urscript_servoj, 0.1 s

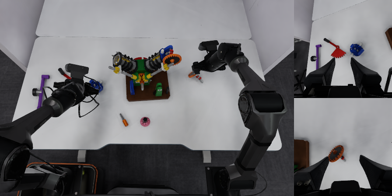R joints 4 122 -92 4 50 -11, 473 -271 72, 23 10 -97, 20 -98 -5, 93. L joints -16 91 -46 48 31 -49, 355 280 121, 53 24 -82, -4 -95 -30, 45. Camera -1 3 849, 39 -1 -92, 1 -100 2
servoj([0.0613, 2.1311, -1.5987, 0.0750, 0.8718, -0.1962]) # right
rq_move(18) # right
servoj([-0.2758, 1.5894, -0.8019, 0.8316, 0.5420, -0.8475]) # left
rq_move(140) # left

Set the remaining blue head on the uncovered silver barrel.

servoj([0.0664, 2.1104, -1.6053, 0.0439, 0.8487, -0.2076]) # right
rq_move(16) # right
servoj([-0.2730, 1.6431, -0.8607, 0.7949, 0.5793, -1.0312]) # left
rq_move(142) # left
